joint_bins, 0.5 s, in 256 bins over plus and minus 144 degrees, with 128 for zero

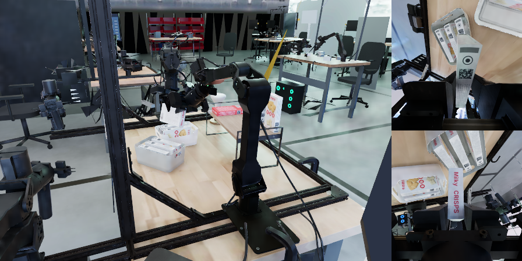R joints 4 89 74 -31 -22 3, -86 -38 233, -41 61 -67, -91 -27 31, 21. L joints -11 104 100 -57 4 147, -104 20 227, -17 -44 -88, 91 27 -30, 22. Camera -385 -1024 572, 33 87 -38, 94 -35 0

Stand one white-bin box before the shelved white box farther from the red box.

128 128 128 128 128 128 53 128 127 129 126 128 128 140
